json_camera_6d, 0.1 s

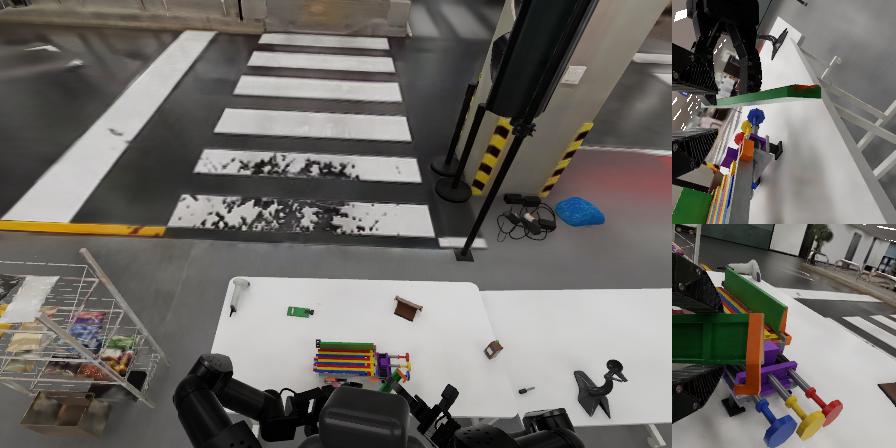R 203 574 1231, -54 -27 80, 47 69 55, 45. L 91 581 1185, 83 6 56, -52 -29 80, 32. Camera 1398, 3 -69 -72
{"right": {"position": [0.203, 0.574, 1.231], "rotation": [0.700, -0.672, 0.244, 0.473, 0.691, 0.546], "gripper": 0.045}, "left": {"position": [0.091, 0.581, 1.185], "rotation": [-0.208, 0.954, 0.215, -0.519, -0.293, 0.803], "gripper": 0.032}}

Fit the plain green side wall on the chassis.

{"right": {"position": [0.197, 0.571, 1.235], "rotation": [0.724, -0.646, 0.242, 0.447, 0.706, 0.549], "gripper": 0.000}, "left": {"position": [0.091, 0.581, 1.185], "rotation": [-0.208, 0.954, 0.215, -0.519, -0.294, 0.802], "gripper": 0.032}}
